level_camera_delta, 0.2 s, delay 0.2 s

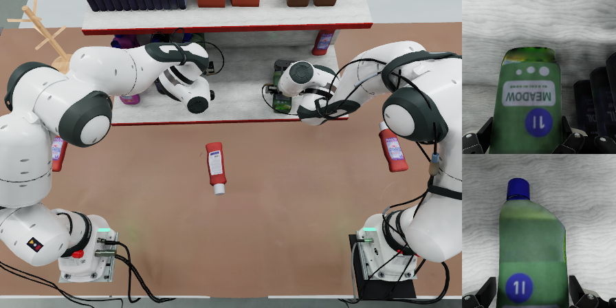R 215 1008 671, 3 92 40, 100 1 -8, 88. L -153 932 776, -13 47 87, -99 0 -15, 78. Camera 1044, 0 93 36, 100 0 0

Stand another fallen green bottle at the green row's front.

R500500500500500500499 L500500500500500500510
